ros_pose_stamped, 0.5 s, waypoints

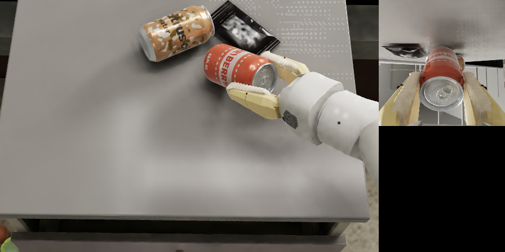R 642 -142 63, 63 64 -43, -71 70 0, 65. Camera 163 -42 913, 42 0 -91, 0 -100 0
pose: {position: {x: 0.6421, y: -0.1417, z: 0.0625}, orientation: {x: -0.328, y: 0.781, z: 0.206, w: 0.490}}
gripper: {position: 0.0650}

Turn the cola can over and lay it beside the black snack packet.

pose: {position: {x: 0.6392, y: -0.1433, z: 0.0306}, orientation: {x: -0.335, y: 0.795, z: 0.199, w: 0.464}}
gripper: {position: 0.0593}
